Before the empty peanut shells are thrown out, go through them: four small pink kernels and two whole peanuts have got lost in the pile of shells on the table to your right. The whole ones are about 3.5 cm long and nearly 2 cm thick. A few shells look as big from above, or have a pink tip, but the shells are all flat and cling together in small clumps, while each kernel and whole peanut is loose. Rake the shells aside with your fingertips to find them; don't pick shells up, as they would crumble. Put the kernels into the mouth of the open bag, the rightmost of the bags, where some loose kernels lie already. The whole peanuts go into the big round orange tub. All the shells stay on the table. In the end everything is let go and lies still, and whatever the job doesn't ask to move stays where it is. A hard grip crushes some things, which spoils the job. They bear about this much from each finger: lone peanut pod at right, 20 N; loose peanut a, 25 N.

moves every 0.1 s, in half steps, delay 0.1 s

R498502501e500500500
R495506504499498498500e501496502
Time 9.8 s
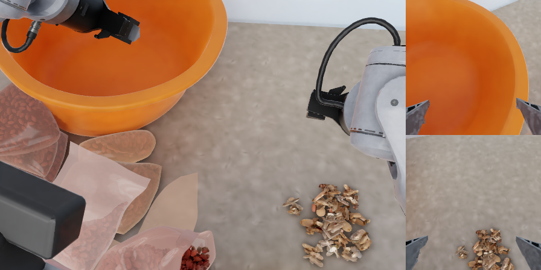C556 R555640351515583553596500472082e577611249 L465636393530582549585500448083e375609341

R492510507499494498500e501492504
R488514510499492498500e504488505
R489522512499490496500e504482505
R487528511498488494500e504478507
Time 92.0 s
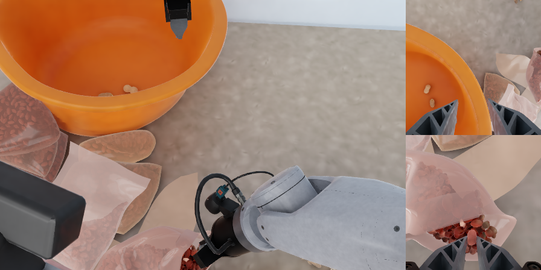C556 R500698322454588511568527568008e572589276 L489628384500600500511500401028e437542331

R488526502
R492516501
R494510500
R492510502
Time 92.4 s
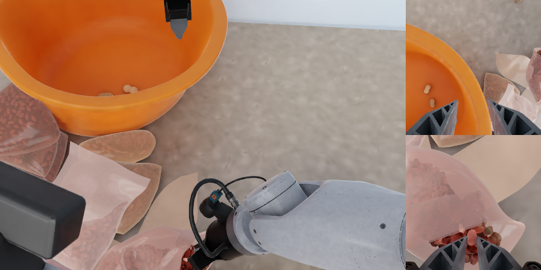C556 R498702322454588511568527568008e571592279 L489628384500600500511500401028e437542331

R494508502500500500514
R498504501500500500510
R501502502500500500506
hold
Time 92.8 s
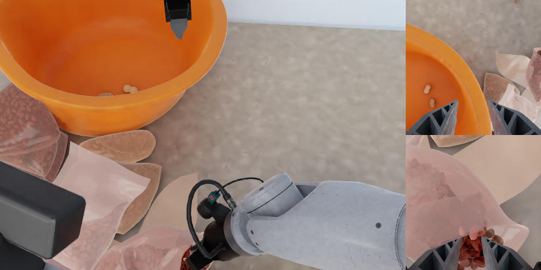C556 R497704322454588511568527568018e571592280 L489628384500600500511500401028e437542331

hold
hold
R504488499
R510478497
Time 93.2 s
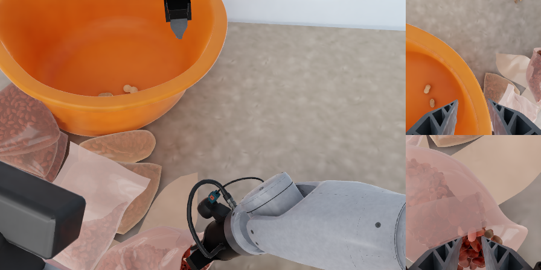C556 R497703322454588511568527568018e571592280 L489628384500600500511500401028e437542331

R516474497
R515480495
R515478495
R515476495
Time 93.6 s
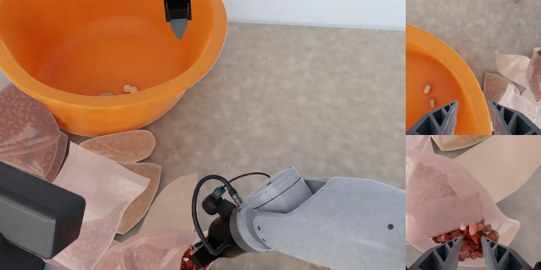C556 R499699322454588511568527568018e572589277 L489628384500600500511500401028e437542331

R516474497
R512482498
R508492498
R503498497
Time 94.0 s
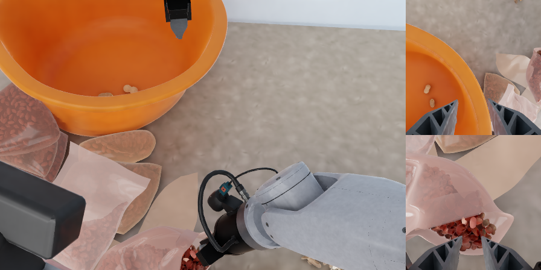C556 R501695322454588511568527568018e573587274 L489628384500600500511500401028e437542331

hold
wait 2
R516508505499504496500e499500503
R557524526493514485500e497500509
R611542551487526473500e492500519
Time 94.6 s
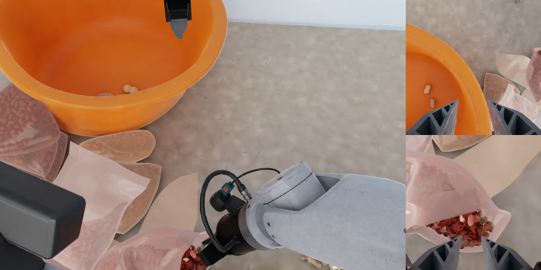C556 R504696322457589511571526566018e573586274 L489628384500600500511500401028e437542331

R652546569483536468500e488502527
R677540574482542464500e485502532
R683528568482546462500e483504533
R671512557483544466500e483504533
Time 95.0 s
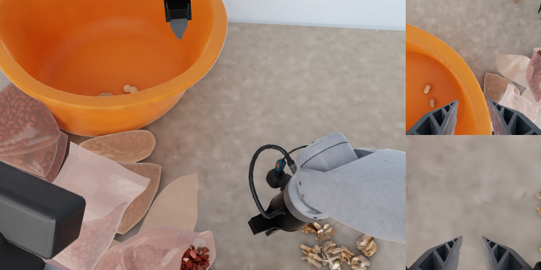C556 R535704335481598507590515541018e571587279 L489628384500600500511500401028e437542331

R645496548487538473500e484504530
R610490536491530480500e486502523
R565492521494518489500e490502516
R526498509498508494500e496502508
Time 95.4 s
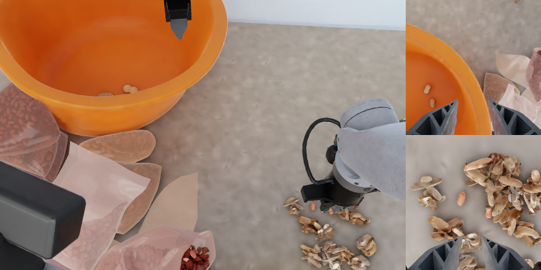C556 R561703343499600501599501516018e568587284 L489628384500600500511500401028e437542331

R505500503
hold
hold
hold
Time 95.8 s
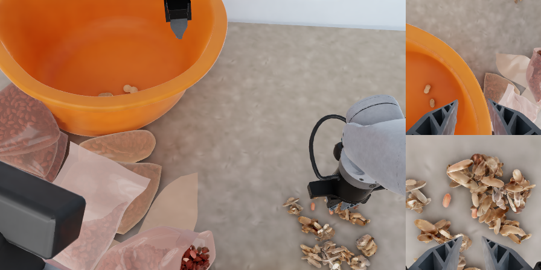C556 R564703344501600500599499514018e568587284 L489628384500600500511500401028e437542331

R495508497498508501500
R494516495500516500500
R497522497500518500500
R497522497501520502500e492502513
R501520497500514500500e488496516
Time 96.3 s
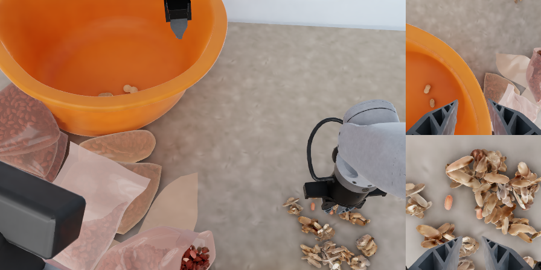C556 R562706343499600500600501503018e568589285 L489628384500600500511500401028e437542331

R506516498
R505516503
R504520501
R504520501
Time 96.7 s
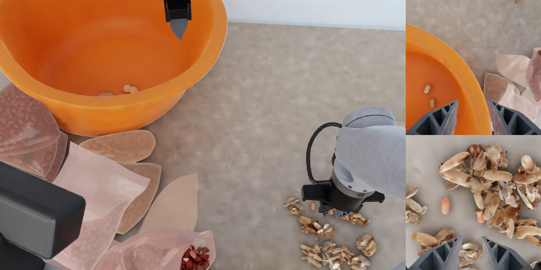C556 R562710343500600500600500499018e566590287 L489628384500600500511500401028e437542331

R503518503
R504512507502498499500e487498519
R506506513502494499500e483494520
R511498515499492498500
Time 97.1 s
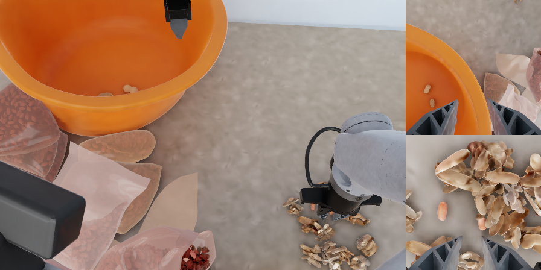C556 R562713343499600500600501500018e565591290 L489628384500600500511500401028e437542331

R510498518499494498500
R511502513499496498500
R509502510499494498500
R506502506499496498494
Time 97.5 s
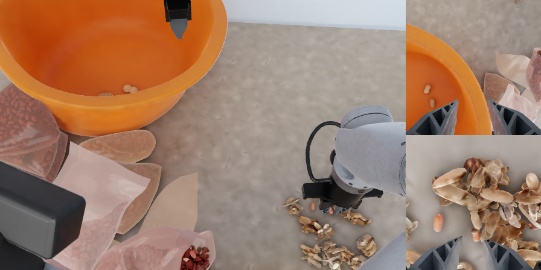C556 R563713346499600500600501505018e563591292 L489628384500600500511500401028e437542331

R505500503502500499494
R504500499500500500491
R504500499500500500493e497494503
R504500501499500498495
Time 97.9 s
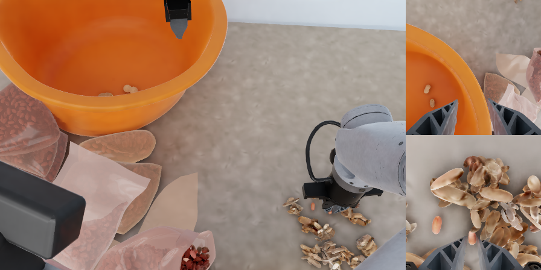C556 R563713346499600500600501506008e562592293 L489628384500600500511500401028e437542331

R505500503501500497495
R503500501502500499495
R500500500500500500495
R500488500500500500504
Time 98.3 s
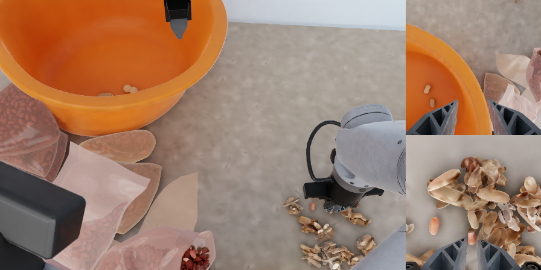C556 R564713347500600500600500506007e562591293 L489628384500600500511500401028e437542331

R500476500
R500470500
R502470499
R502470499
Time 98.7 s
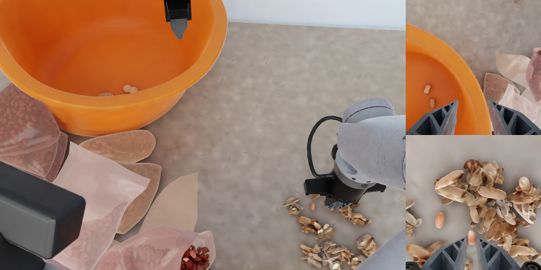C556 R563709347500600500600500506007e562588292 L489628384500600500511500401028e437542331

R502470499e494468502
R502470499e490466503
R501468504
R499472504
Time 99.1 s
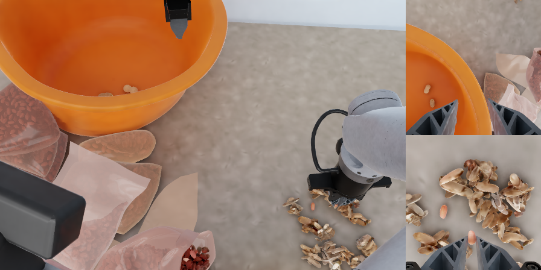C556 R564703346500600500600500506007e562583292 L489628384500600500511500401028e437542331

R500486500
R501496497
hold
hold
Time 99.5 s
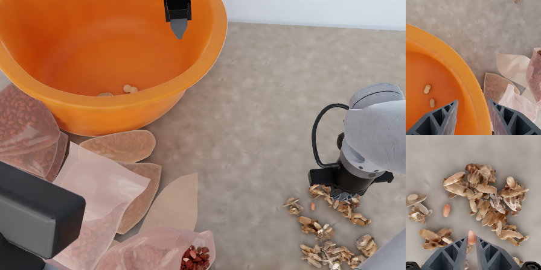C556 R564700347500600500600500506007e562580291 L489628384500600500511500401028e437542331

hold
R492502496501498502500e500500500
R473510488501490504500e505498494
R443516474504478507500e509496489
R409520460509468514500e513494481
R381514448510462520500e516492476
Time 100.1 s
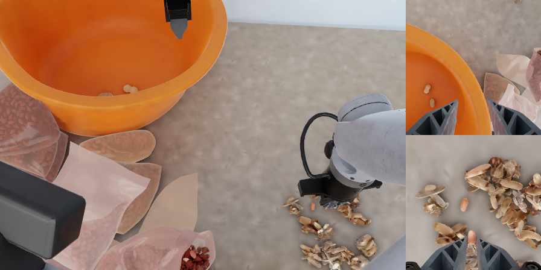C556 R556703343497600503598503517007e563580290 L489628384500600500511500401028e437542331

R359504438512458525500e517492474
R340490433516456531500e516492472
R334476427517456532500e516492472
R340462425517460534500e515494474
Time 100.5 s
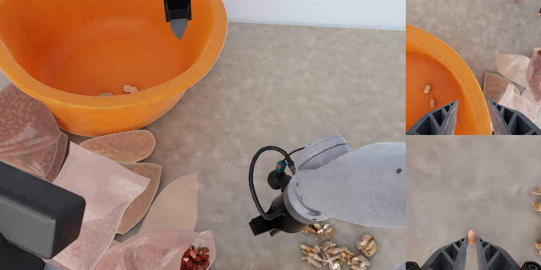C556 R527703331477597509587516547007e566578285 L489628384500600500511500401028e437542331

R356454430515466533500e514494477
R389458443510474526500e509496482
R432470465507486517500e507498489
R473486488504494507500e503500495
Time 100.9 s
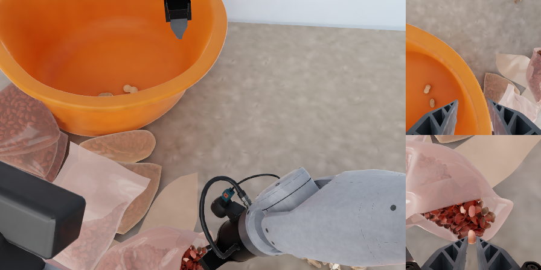C556 R502695318456589511570526567007e568577281 L489628384500600500511500401028e437542331

R494496500
hold
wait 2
R494510502
R489520504
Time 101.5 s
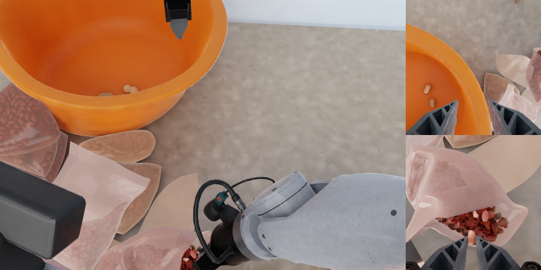C556 R499695317454588511568527568007e568578280 L489628384500600500511500401028e437542331

R486526502
R484526503
R485528500
R485526500
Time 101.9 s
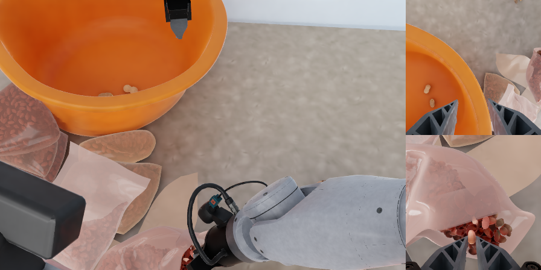C556 R497699318454588511568526568007e567581284 L489628384500600500511500401028e437542331

R492516501
R494510500
R494512502
R494508502500500500514
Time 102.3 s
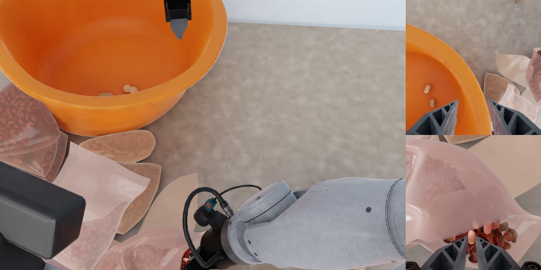C556 R495702318454588511568527568007e566584286 L489628384500600500511500401028e437542331

R496504501500500500511
R498502501500500500507
hold
hold
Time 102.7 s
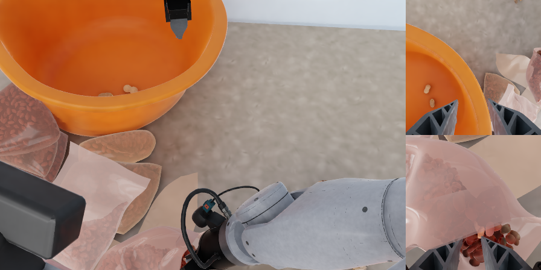C556 R495703318454588511568527568017e566585287 L489628384500600500511500401028e437542331

hold
R506490500
R512478498
R515472495
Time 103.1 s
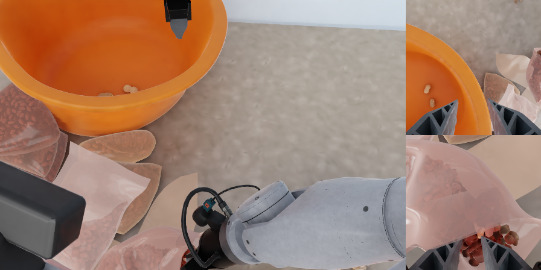C556 R495702319454588511568527568017e566584286 L489628384500600500511500401028e437542331

R513478496
R513478496
R515476495
R516474497
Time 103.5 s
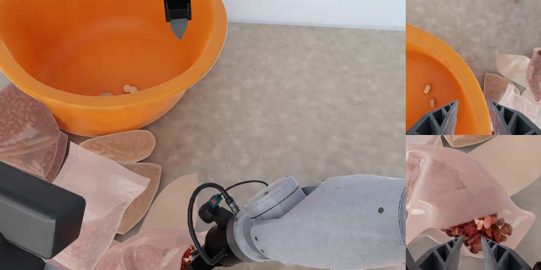C556 R498697318454588511568527568017e568580283 L489628384500600500511500401028e437542331

R511482496
R506492498
R501498497
hold
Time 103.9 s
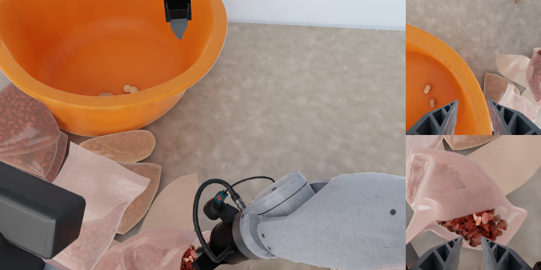C556 R499694318454588511568527568017e569577280 L489628384500600500511500401028e437542331

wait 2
R512506505497504497500e499500503
R543520524494514487500e495502510
R586536552489528478500e491504518
R619544571486538471500e486506528
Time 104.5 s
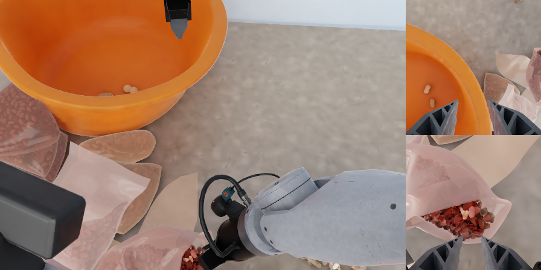C556 R506697321460591511575525562017e568577281 L489628384500600500511500401028e437542331

R640542584485544465500e481508533
R646532582483548466500e479510538
R641518579484550469500e475512539
R626506573486548475500e474512538
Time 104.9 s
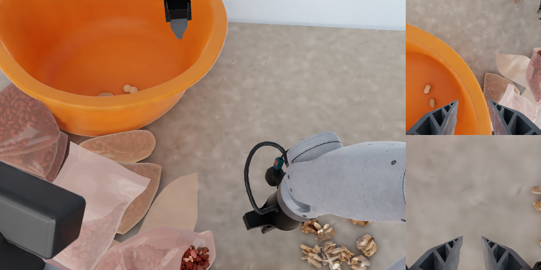C556 R534704336485599508595512530017e565579287 L489628384500600500511500401028e437542331

R603496566488544481500e475514535
R576490555491536486500e478512530
R552488544495526491500e482510523
R527490527496514495500e488506514
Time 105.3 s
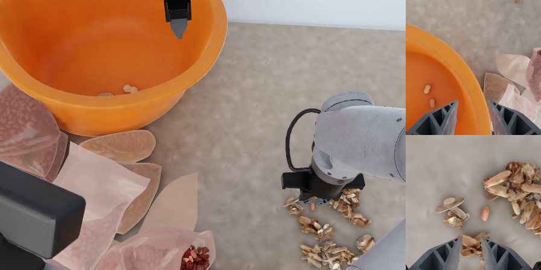C556 R553703347498600501600502500017e560581293 L489628384500600500511500401028e437542331

R511496513499506496500e494504508
R499500504
hold
hold
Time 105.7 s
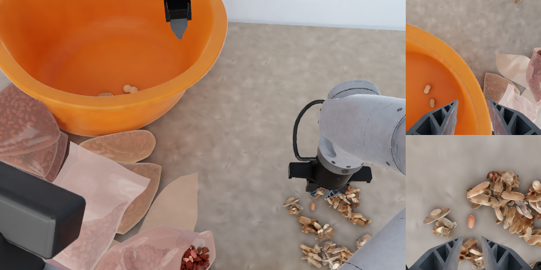C556 R556702349501600500600499495017e559582295 L489628384500600500511500401028e437542331

hold
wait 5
R500512500500502500500
R500524500500506500500
R502528499498508501500
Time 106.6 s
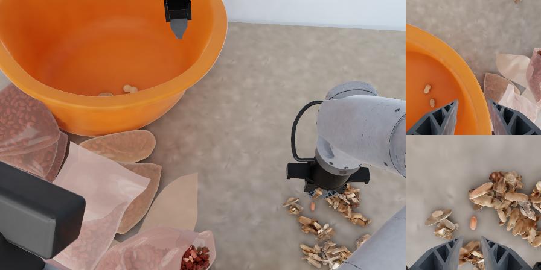C556 R555704349501600500600500494017e559583295 L489628384500600500511500401028e437542331

R503528501498506501500
R503526501
R502526499
R502522499
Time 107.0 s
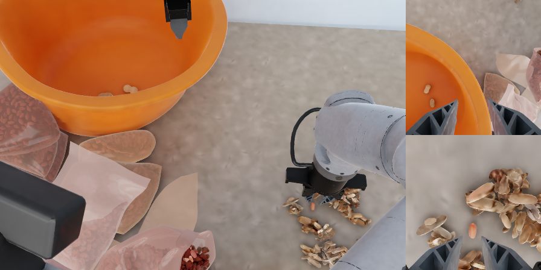C556 R555709349500600499600500490017e558587297 L489628384500600500511500401028e437542331

R503518501
R501514502
R501510502
R501506502502500499494e492498507
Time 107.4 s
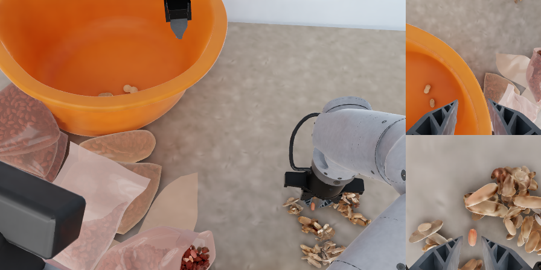C556 R555712349500600499600500490017e558589298 L489628384500600500511500401028e437542331

R503502501502500499494e494494506
R504498499500500500491
R503498501500500500493
R504498501500500500495
